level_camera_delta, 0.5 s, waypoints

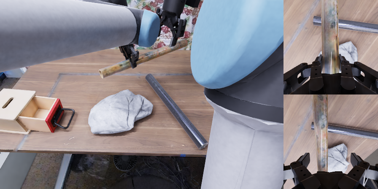R 92 333 622, -16 98 -11, 57 0 -82, 85. L -42 395 562, 17 98 12, 56 1 -83, 30. Camera 621, 0 72 69, 100 0 0

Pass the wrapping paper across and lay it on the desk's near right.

R477511517499502501500 L501500499500500500470
